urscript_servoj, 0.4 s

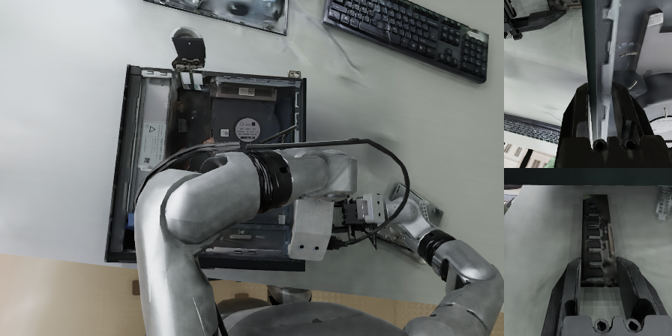R joints -32 -59 86 33 63 -52 60, 196 -134 25, 4 92 -39, 100 -5 -3, 30. L joints -110 27 -95 0 -7 -12 -61, 244 -60 142, 13 -22 -97, 10 97 -21, 19. Camera 152 200 700, 19 -31 -93, -6 -95 30
servoj([-0.5511, -1.0343, 1.5022, 0.5753, 1.0950, -0.9043, 1.0411]) # right
rq_move(163) # right
servoj([-1.9247, 0.4717, -1.6630, -0.0041, -0.1264, -0.2171, -1.0727]) # left
rq_move(198) # left

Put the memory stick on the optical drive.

servoj([-0.2891, -1.2115, 1.4364, 0.4926, 1.2131, -1.0547, 0.9021]) # right
rq_move(184) # right
rq_move(255) # left
